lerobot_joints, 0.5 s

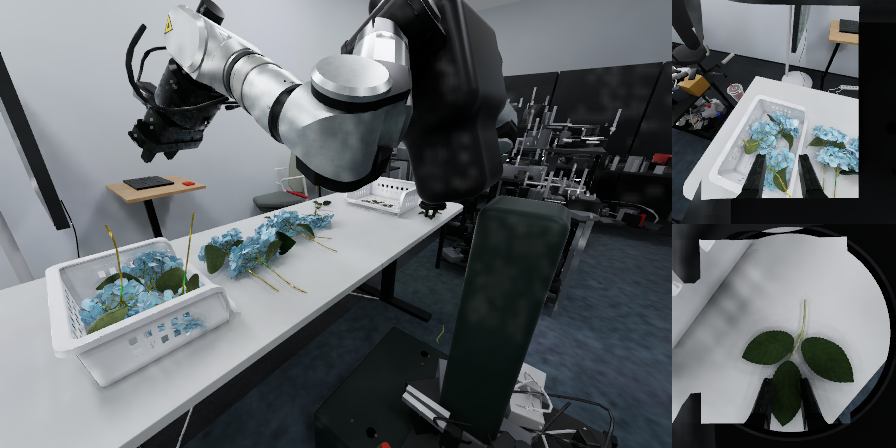R joints 12 -47 -1 -84 -35 42 -39, 163 -546 15, 23 -26 -94, -76 -65 0, 28. L joints 16 48 53 -132 56 69 70, 312 515 388, 73 23 -64, 29 -96 0, 35. Camera -301 685 451, 62 -70 -37, -75 -66 0
{"right_j1.pos": 11.9, "right_j2.pos": -47.1, "right_j3.pos": -0.8, "right_j4.pos": -84.1, "right_j5.pos": -34.9, "right_j6.pos": 42.2, "right_j7.pos": -39.0, "right_grip.pos": 32, "left_j1.pos": 16.4, "left_j2.pos": 48.4, "left_j3.pos": 52.6, "left_j4.pos": -131.6, "left_j5.pos": 56.0, "left_j6.pos": 69.1, "left_j7.pos": 70.5, "left_grip.pos": 40}

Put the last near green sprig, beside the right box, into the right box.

{"right_j1.pos": 13.1, "right_j2.pos": -47.1, "right_j3.pos": -3.1, "right_j4.pos": -86.4, "right_j5.pos": -36.1, "right_j6.pos": 44.5, "right_j7.pos": -40.4, "right_grip.pos": 0, "left_j1.pos": 16.4, "left_j2.pos": 48.4, "left_j3.pos": 52.6, "left_j4.pos": -131.6, "left_j5.pos": 56.0, "left_j6.pos": 69.1, "left_j7.pos": 70.5, "left_grip.pos": 40}
